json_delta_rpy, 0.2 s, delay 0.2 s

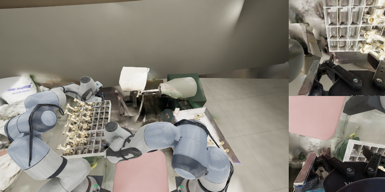R 237 204 687, -3 16 -99, -31 94 16, 88. L 679 409 717, 25 6 -97, -10 99 4, 88. Camera -77 -28 1672, 64 0 -77, 1 -100 1

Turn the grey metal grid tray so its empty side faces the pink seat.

{"left": {"position": {"x": 0.0, "y": 0.4, "z": -0.1}, "grip": 0.99}}
